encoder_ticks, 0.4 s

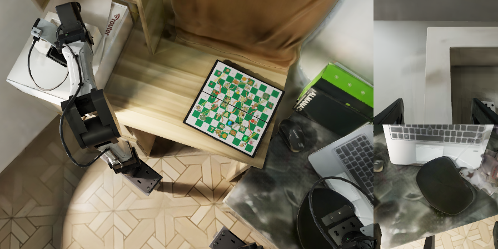R joints -32 67 88 -83 -7 -12, 210 -341 357, 46 -15 -87, -32 -95 0, 98. L joints 57 94 74 -38 -35 -42, 137 620 235, -24 67 -70, 94 33 0, 59. Camera 4 -3 1170, 20 16 -97, 62 -79 0
1679,2807,3047,1106,1968,1908,98,2699,3118,2885,1620,1655,1570,59

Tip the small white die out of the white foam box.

1679,2807,3047,1106,1968,1908,98,2699,3127,2884,1620,1658,1574,60
